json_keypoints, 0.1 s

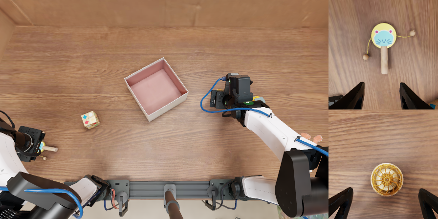R 363 -221 58, 53 0 -85, -1 -100 0, 82. L 149 470 104, 2 16 -99, 98 -19 -1, 42. Camera 63 35 791, 31 -2 -95, 0 -100 2
{"right": {"points": [298.8, -220.4, 160.0, 363.2, -169.6, 58.7, 362.2, -271.5, 58.2]}, "left": {"points": [146.9, 451.7, 222.4, 179.8, 464.6, 103.5, 118.7, 476.2, 104.2]}}

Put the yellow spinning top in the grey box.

{"right": {"points": [306.1, -220.3, 146.0, 370.1, -170.3, 44.1, 368.8, -272.0, 44.1]}, "left": {"points": [146.9, 451.8, 222.4, 179.6, 464.6, 103.5, 118.8, 476.2, 104.2]}}
